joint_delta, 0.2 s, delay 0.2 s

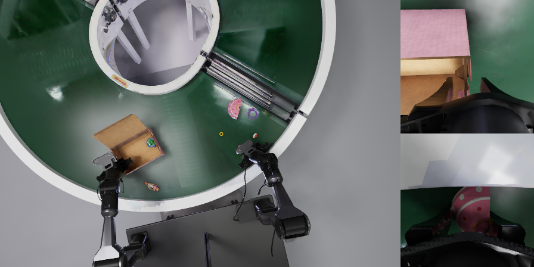R joints -3 95 -44 10 38 -37, 284 -304 15, 17 8 -98, -41 91 1, 52. L joints -5 100 -66 10 42 -26, 393 283 83, 44 17 -88, -25 97 6, 36. Camera 380 -85 1189, 4 -2 -100, -26 -97 1

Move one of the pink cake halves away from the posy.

R502497494496503503498 L499493497500495498499
